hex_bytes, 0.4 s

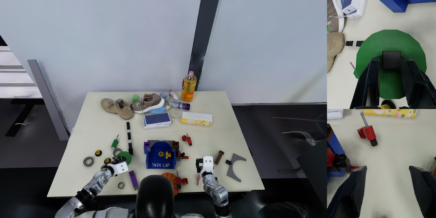R 236 859 385, -2 45 89, 100 0 3, 49. L -192 890 393, 41 52 75, 34 67 -66, 22. Camera 987, 2 75 66, 100 -3 0

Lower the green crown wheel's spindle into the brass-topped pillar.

8008008008008008006B2BBA6C488B603838674FFF
